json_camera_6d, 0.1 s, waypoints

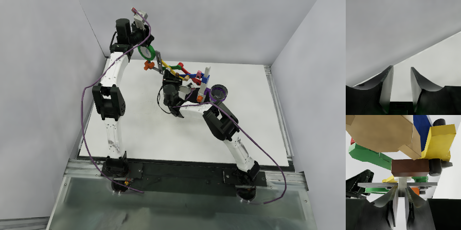R -29 -230 966, 13 -88 46, 0 46 89, 12. L -120 -413 928, 55 -62 55, 83 48 -29, 27. Camera 930, 0 -47 -88
{"right": {"position": [-0.029, -0.230, 0.966], "rotation": [0.992, 0.115, -0.055, -0.004, 0.461, 0.888], "gripper": 0.012}, "left": {"position": [-0.120, -0.413, 0.928], "rotation": [0.081, -0.620, -0.780, 0.830, 0.475, -0.291], "gripper": 0.027}}

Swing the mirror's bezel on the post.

{"right": {"position": [-0.029, -0.230, 0.966], "rotation": [0.992, 0.120, -0.046, -0.014, 0.451, 0.892], "gripper": 0.000}, "left": {"position": [-0.120, -0.404, 0.950], "rotation": [0.074, -0.671, -0.737, 0.842, 0.438, -0.315], "gripper": 0.026}}
